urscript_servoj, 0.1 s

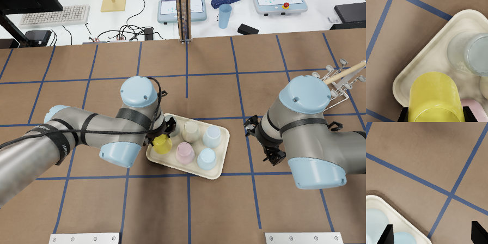R joints 92 -101 127 -116 -90 64, 370 -229 167, 0 0 -100, -89 -45 0, 88. L joints -108 -100 -116 -55 90 -45, 426 93 116, 0 0 -100, 45 -89 0, 61. Camera 181 -22 795, 42 4 -91, -2 -100 -5
servoj([1.5997, -1.7629, 2.2144, -2.0263, -1.5631, 1.1233]) # right
rq_move(0) # right
servoj([-1.8821, -1.7408, -2.0163, -0.9577, 1.5684, -0.7853]) # left
rq_move(78) # left

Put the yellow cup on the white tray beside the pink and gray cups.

rq_move(1) # right
servoj([-1.8831, -1.7782, -2.0457, -0.8929, 1.5685, -0.7861]) # left
rq_move(195) # left
